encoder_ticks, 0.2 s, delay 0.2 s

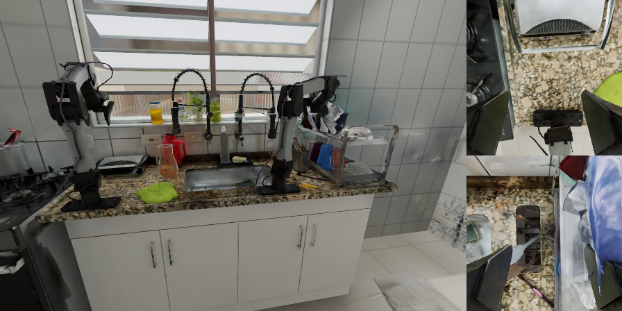R joints -62 94 105 -64 -47 -46, 269 -679 446, 84 -3 -55, -1 -100 3, 87. L joints 10 85 109 -86 5 10, 277 444 442, 47 0 -88, -2 -100 -1, 87. Camera -793 -54 578, 94 -15 -30, -16 -99 0
1341,3116,3245,1321,1516,1530,87,2167,3019,3293,1065,2104,2167,87

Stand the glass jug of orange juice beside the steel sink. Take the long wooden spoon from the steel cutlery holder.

1331,3049,3132,1364,1492,1441,38,2084,2917,3127,1259,2126,2118,87
